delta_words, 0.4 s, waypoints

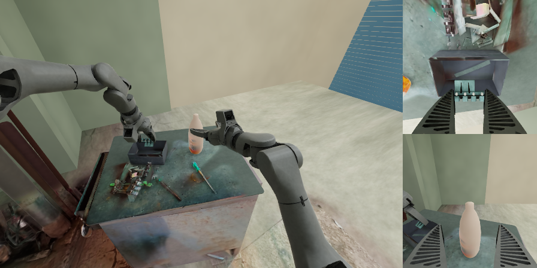R 16 402 607, -44 34 83, 88 0 47, 118. L -273 512 650, 1 92 40, -100 0 2, 66. Base. Camera 622, 0 59 81, 100 0 0

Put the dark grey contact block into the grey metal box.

R open 2 L right 1 down 23 away 1 tipaway 0 close 5
